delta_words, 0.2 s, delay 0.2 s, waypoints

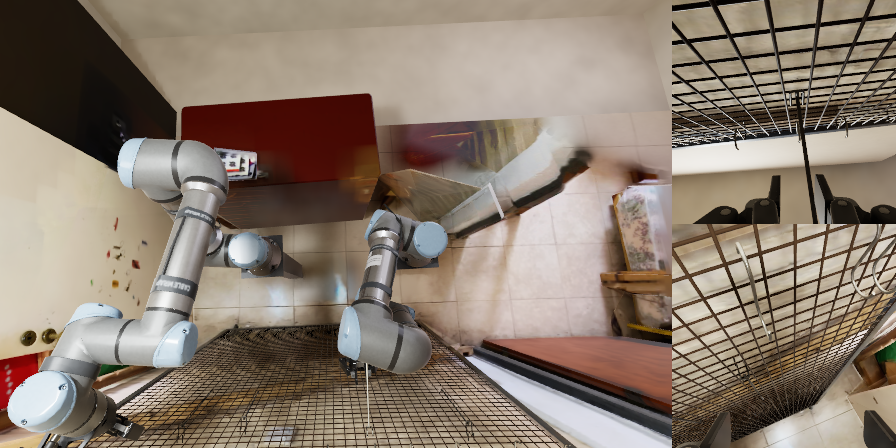R -481 806 -283, -17 89 -42, -94 -1 34, 88. L 77 1074 -256, 0 -87 -49, 99 -7 12, 27. Camera 2401, 0 98 20, 100 0 0

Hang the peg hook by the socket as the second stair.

R right 0 tipaway 0 L left 39 down 22 away 6 tipaway 3 ccw 18 tipright 17 close 1
